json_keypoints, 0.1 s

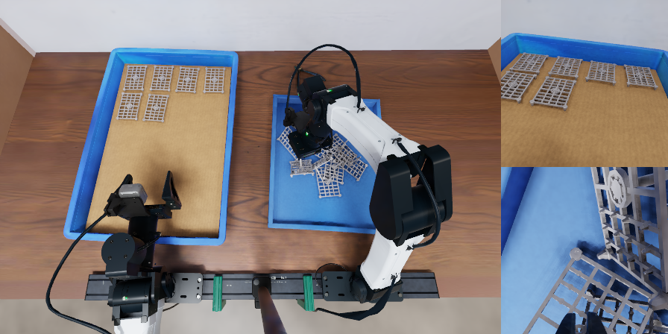R 349 -111 76, -8 17 -98, 38 -91 -18, 3. L 240 262 198, 100 3 -8, 4 -100 9, 92. Camera 55 28 794, 34 0 -94, 0 -100 0
{"right": {"points": [358.2, -131.0, 194.0, 344.9, -100.7, 78.1, 353.5, -121.5, 73.9]}, "left": {"points": [120.9, 258.2, 206.8, 242.5, 205.7, 202.9, 238.5, 317.5, 192.5]}}

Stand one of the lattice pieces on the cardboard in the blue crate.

{"right": {"points": [359.3, -131.3, 201.2, 346.9, -102.1, 85.1, 354.5, -120.3, 81.4]}, "left": {"points": [120.9, 258.2, 206.9, 242.5, 205.7, 203.1, 238.5, 317.6, 192.7]}}
